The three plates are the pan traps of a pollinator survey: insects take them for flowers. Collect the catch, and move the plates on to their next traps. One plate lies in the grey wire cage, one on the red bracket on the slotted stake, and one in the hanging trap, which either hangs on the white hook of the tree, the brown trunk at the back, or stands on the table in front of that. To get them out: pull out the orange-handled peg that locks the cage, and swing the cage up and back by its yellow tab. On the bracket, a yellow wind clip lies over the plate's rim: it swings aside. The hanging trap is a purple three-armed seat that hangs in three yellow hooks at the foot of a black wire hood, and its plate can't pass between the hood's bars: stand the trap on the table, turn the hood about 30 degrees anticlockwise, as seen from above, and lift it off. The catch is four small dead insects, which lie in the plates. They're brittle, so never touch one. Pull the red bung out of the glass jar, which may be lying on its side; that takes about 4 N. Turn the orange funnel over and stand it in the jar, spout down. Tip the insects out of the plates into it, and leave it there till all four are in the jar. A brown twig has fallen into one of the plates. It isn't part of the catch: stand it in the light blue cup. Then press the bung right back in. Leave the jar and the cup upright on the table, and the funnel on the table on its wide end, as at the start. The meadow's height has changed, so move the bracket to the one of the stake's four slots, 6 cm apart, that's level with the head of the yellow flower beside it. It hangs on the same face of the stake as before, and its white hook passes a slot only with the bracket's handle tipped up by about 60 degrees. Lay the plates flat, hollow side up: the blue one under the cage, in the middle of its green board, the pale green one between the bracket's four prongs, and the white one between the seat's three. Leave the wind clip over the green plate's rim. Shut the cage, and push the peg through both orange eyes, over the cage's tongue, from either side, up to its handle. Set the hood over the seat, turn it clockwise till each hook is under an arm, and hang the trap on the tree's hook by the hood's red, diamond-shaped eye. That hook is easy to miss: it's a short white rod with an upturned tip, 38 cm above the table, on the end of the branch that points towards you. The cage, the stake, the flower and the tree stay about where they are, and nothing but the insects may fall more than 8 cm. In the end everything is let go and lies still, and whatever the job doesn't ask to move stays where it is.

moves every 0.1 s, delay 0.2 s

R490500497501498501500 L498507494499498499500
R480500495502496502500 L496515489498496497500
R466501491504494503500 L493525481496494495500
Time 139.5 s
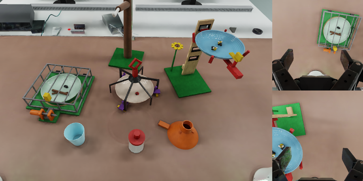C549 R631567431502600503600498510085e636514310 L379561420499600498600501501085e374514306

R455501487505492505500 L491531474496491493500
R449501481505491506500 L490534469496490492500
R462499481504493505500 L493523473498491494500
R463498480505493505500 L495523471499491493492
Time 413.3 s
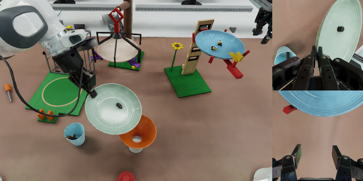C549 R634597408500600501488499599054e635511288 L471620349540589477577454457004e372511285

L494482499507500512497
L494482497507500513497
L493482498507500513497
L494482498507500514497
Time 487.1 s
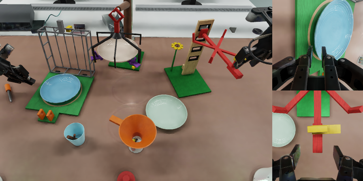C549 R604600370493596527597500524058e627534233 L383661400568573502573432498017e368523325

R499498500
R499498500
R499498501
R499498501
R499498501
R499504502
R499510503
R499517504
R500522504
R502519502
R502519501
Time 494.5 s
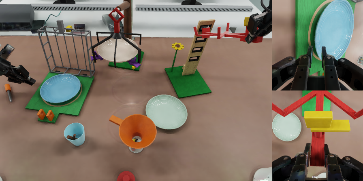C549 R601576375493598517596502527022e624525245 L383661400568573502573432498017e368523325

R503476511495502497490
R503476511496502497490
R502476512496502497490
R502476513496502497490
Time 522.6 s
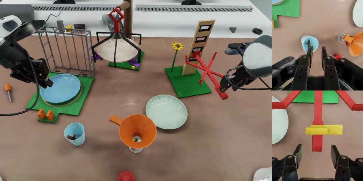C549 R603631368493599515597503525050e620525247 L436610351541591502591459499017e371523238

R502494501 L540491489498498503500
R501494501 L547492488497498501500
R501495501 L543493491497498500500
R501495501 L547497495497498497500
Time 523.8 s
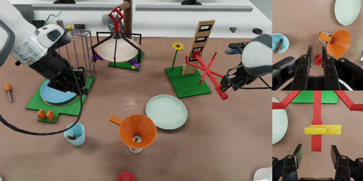C549 R603631368494599515597503525050e617526246 L467611344546589504589454501017e375520245

R500497501 L550517506497501491500
R500497501 L553521508497502490500
R500497501e492505496 L547518506497502493500
R500497501e491505496 L546522509496502493500
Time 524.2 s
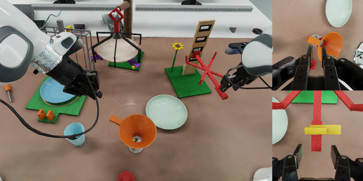C549 R603631368494599515597502525050e617526245 L478616345552585505585447502017e378516254

R501496501 L546525513497502493500
R502496501 L548529516497501492500
R501496501 L542525513497501493500
R501496501 L542528515497501493500
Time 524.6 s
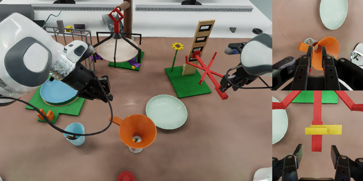C549 R603631368493599515597503525050e616527245 L486623348557582505582443502017e383512269

R500496501 L541530518497501493500
R500496501 L542533520497501493500
R500496501 L538527517497501494500
R501496501 L538529519497501494500
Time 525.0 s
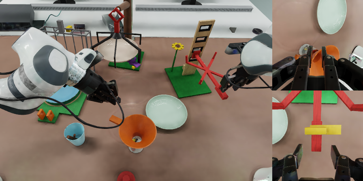C549 R603631368493599515597503525050e615527245 L492632352561579505579439502017e389512285

R501496501e491506496 L538531522498500494500
R501497500e491506496 L538534525498500493500
R501497501 L534528523498500494500
R501497501 L535531525498500494500
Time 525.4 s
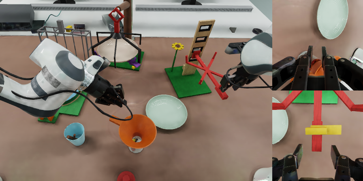C549 R603631368493599515597503525050e615527245 L498642356564577504577436501017e394516302

R501497501 L535533528498499494500
R500498500 L536536529498499493500
R500498500 L532529524498499494500
R500498500 L534529521499499495500
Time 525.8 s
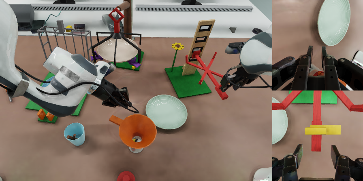C549 R603630369494599516597502525050e613528244 L503651361567575503575433501017e399522316

R501498501e492505498 L534525518499498496500
R501498501e492505497 L534522516500498497500
R501498501 L532520515500499497500
R501498501 L528516514500499497500
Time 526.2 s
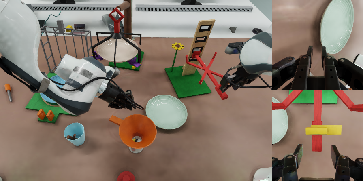C549 R603631368493599515597503525050e613529244 L508660365569573502573431502017e404530325

R501498500 L525514513499498497500
R500498500 L522511513499498497500
L521509511
L520508510
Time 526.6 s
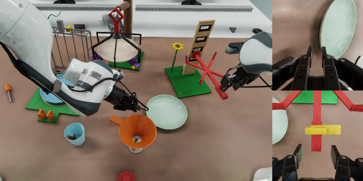C549 R603630369494599516597502525050e612529244 L513665366569572502572431502017e407534329

Re493504499 L520508510
Re492504498 L520508509
R501498501 L519507510
R502498501 L517506510
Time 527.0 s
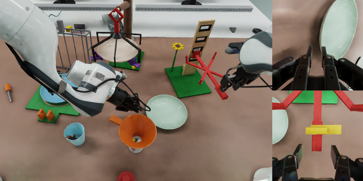C549 R603630368493599515597503525050e611530244 L515667366570572501572430502017e409537331

R501498501 L514504510
L513503510
L512502509
L512501509
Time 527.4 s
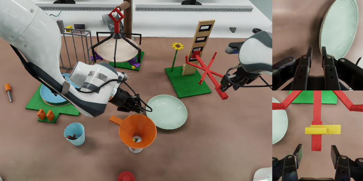C549 R603630368494599516597502525050e610531243 L516668366570572501572430502017e410538331

L512501509
L512501509
L512501508
L512501508
L512501508
L512501509
L512501509
L510502508
L508503506
L507502506
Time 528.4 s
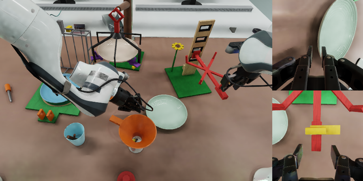C549 R603630369494599516597502525050e610531243 L517668367570571502571430502017e411539332

L508502505
L508501505
L508501505
L507501506
L507501506
L507501506
L507501506
L507501505
L506502505
L505502503
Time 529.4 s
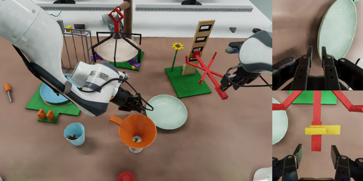C549 R603630369494599516597502525050e610531243 L518668368570571502571430503017e411539332

L503502502
L503501501
L502500501
L502500501
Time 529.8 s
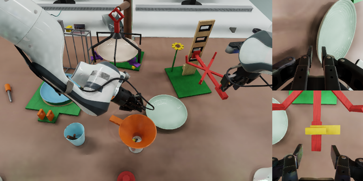C549 R603630369494599516597502525050e610531243 L519669368571571502571429503017e411540333

L502500501
L502500502
L502500502
L502500502
L502500501
L502500501
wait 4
L504504501
L507507501
L510509500
L511511500
L509509501
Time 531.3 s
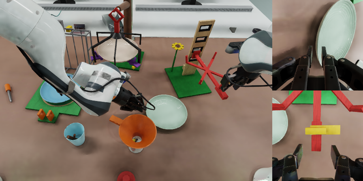C549 R603630369494599516597502525050e610531243 L520669369571570502570429503017e412541333

L508508501
L507507502
L507506502
L507506502
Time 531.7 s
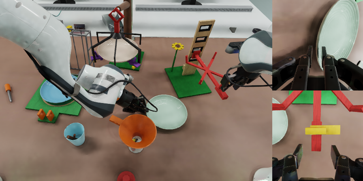C549 R603630369494599516597502525050e610531243 L523672368571571502571429503017e415544334

L508506501
L508506501
L506504501
L503502501
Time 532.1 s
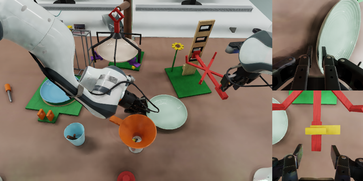C549 R603630369494599516597502525050e610531243 L525674369571571502571429503017e416546335

hold
hold
L500498501
hold
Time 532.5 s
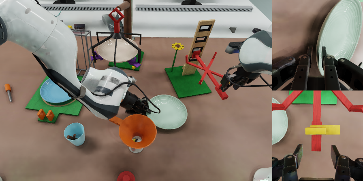C549 R603630369494599516597502525050e610531243 L526675369571571502571429503017e417547335

hold
L500499501500500500484
L500499500500500500484
L500499500500500500484
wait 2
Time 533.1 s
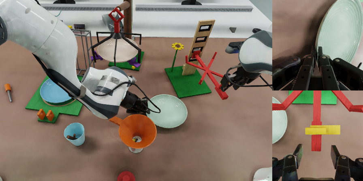C549 R603630369494599516597502525050e610531243 L526675369571571502571429503004e417547335

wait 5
R503491497 L500491500
R505482494 L500484500
R508468489 L500477500
R512456487 L500470499
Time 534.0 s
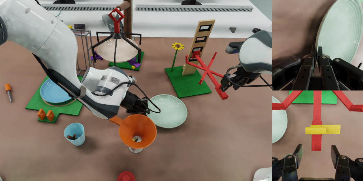C549 R603630368494599515597503525050e610532242 L526675369571571502571429503003e417547335

R515449485 L499466499
R514460488 L496471497
R518453486 L494462494
R523445482500500497500 L493453490
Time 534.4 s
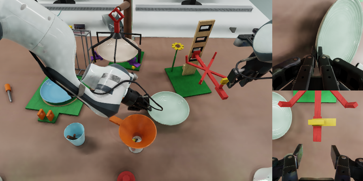C549 R605619365491598515597505525050e610537236 L528670370571570504570429503003e417545334

R533435484 L496437484
R541429489 L497426478
R547443501 L496428475
R551460510 L494436475
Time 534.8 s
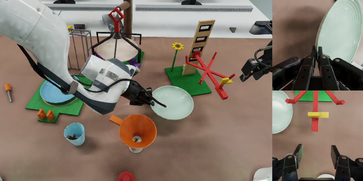C549 R609604360491598515596504526050e610543230 L530658370572570503570428503003e414539330

R552474517499502497500 L492445476
R541486515497501498500 L491463480
R539494521496501498500 L494465480
R540498527496501498500 L496464481499501502497
